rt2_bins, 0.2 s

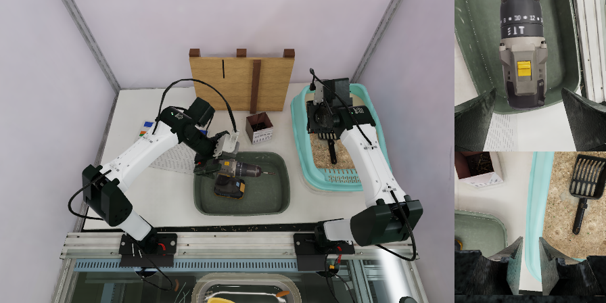R 333 -263 252, 65 7 -76, 11 -99 0, 21. L 215 56 205, -15 -60 -79, -98 21 3, 85. Camera -177 -3 949, 51 3 -86, 0 -100 -3

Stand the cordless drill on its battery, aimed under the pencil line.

0 128 127 128 127 128 127 190 127 118 116 128 127 129 3
